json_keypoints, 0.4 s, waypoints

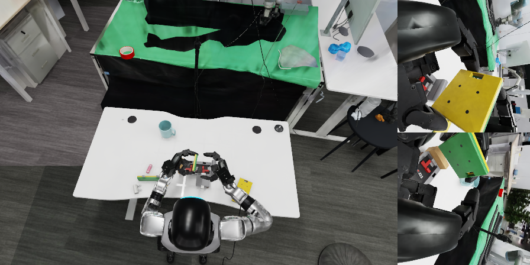R 291 -33 246, 11 99 -6, 97 -9 23, 89, tips -15 31 131, -16 135 130, -48 45 63. L 310 8 210, -11 -99 -4, -96 12 -25, 75, tips 2 -43 133, -1 -130 132, -40 -46 63. Camera -133 -16 1255, 51 1 -86, 5 -100 2
{"right": {"points": [277.5, -152.5, 253.4, 237.6, -28.4, 233.1, 343.7, -38.5, 258.2], "thumb": [-15.0, 31.0, 130.8], "index": [-15.9, 135.0, 129.5], "middle": [-47.7, 45.4, 62.5]}, "left": {"points": [323.1, 127.7, 215.8, 264.3, 14.0, 198.4, 356.0, 3.0, 222.5], "thumb": [1.7, -42.9, 133.1], "index": [-1.0, -130.0, 132.4], "middle": [-40.0, -46.1, 63.0]}}

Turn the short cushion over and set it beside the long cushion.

{"right": {"points": [278.8, -150.8, 261.2, 236.9, -26.2, 240.0, 347.7, -37.2, 269.0], "thumb": [-15.0, 31.1, 130.9], "index": [-15.7, 134.1, 129.7]}, "left": {"points": [323.2, 127.6, 216.7, 285.6, 11.4, 204.8, 335.1, 5.5, 218.0], "thumb": [1.7, -43.0, 133.1]}}
